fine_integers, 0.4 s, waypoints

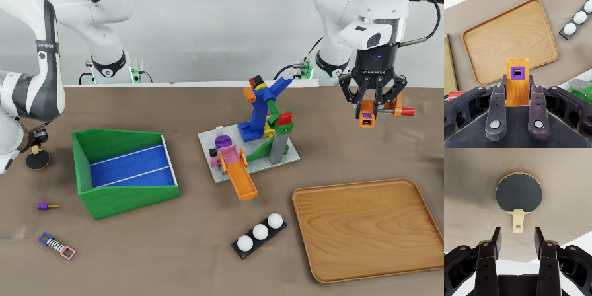R 423 -573 58, -48 -21 -85, 42 -91 -1, 44. L 519 306 307, 34 10 -94, -22 -96 -18, 31. Camera 1030 -45 896, -58 3 -82, 2 100 2
42269,-57277,5844,28548,6283,-8106,4392,51885,30603,30713,-29324,3752,-4967,3077

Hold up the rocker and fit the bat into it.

42493,-57261,5541,28557,6333,-8183,4360,48818,16452,31930,-27619,12849,-4960,6
